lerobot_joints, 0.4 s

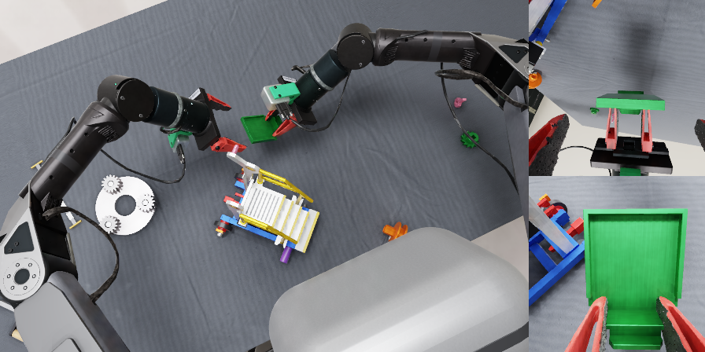R joints 26 145 -91 23 -49 -46, 481 -87 129, -5 72 -70, 99 -4 -12, 35. L joints -35 162 -107 -27 63 -134, 495 5 185, -19 -60 -78, 98 -11 -15, 87. Camera 217 68 923, 21 -10 -97, -44 -90 0
{"right_j1.pos": 26.3, "right_j2.pos": 145.5, "right_j3.pos": -91.5, "right_j4.pos": 23.1, "right_j5.pos": -49.0, "right_j6.pos": -45.5, "right_grip.pos": 39, "left_j1.pos": -34.8, "left_j2.pos": 162.4, "left_j3.pos": -106.8, "left_j4.pos": -26.8, "left_j5.pos": 62.6, "left_j6.pos": -133.7, "left_grip.pos": 96}

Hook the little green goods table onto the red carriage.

{"right_j1.pos": 25.9, "right_j2.pos": 145.0, "right_j3.pos": -90.2, "right_j4.pos": 23.2, "right_j5.pos": -47.3, "right_j6.pos": -43.3, "right_grip.pos": 0, "left_j1.pos": -34.8, "left_j2.pos": 162.4, "left_j3.pos": -106.8, "left_j4.pos": -26.8, "left_j5.pos": 62.6, "left_j6.pos": -133.7, "left_grip.pos": 96}
